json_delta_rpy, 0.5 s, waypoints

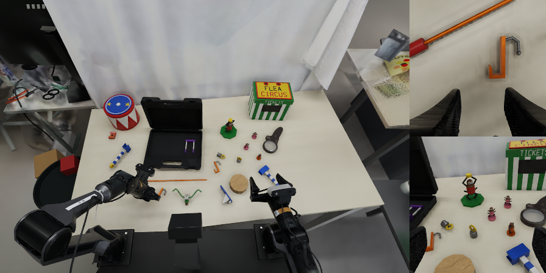R 178 -275 187, 95 15 -27, 12 -99 -10, 99. L 184 193 76, 14 -7 -99, -43 -90 1, 42. Camera -112 -33 950, 54 -3 -84, -5 -100 0

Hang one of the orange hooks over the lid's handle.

{"right": {"position": {"x": 0.0, "y": 0.0, "z": 0.1}, "rotation": {"roll": -0.1, "pitch": 0.0, "yaw": 0.0}}, "left": {"position": {"x": -2.8, "y": -21.8, "z": 0.8}, "rotation": {"roll": -0.2, "pitch": -0.3, "yaw": 0.3}, "grip": 0.41}}
